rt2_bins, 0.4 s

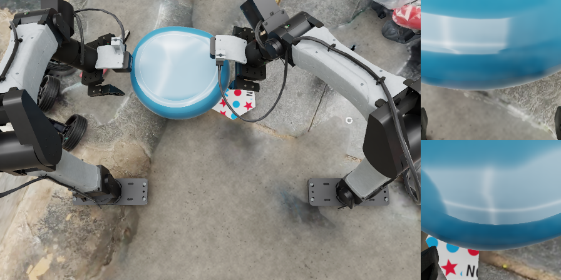R 304 -17 123, 5 50 -86, 100 0 6, 98. L 297 269 107, -2 -48 -87, -100 2 1, 98. Camera 2 6 872, 16 4 -99, 0 -100 -4

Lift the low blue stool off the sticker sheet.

0 128 146 106 149 127 128 0 128 109 108 101 128 127 0
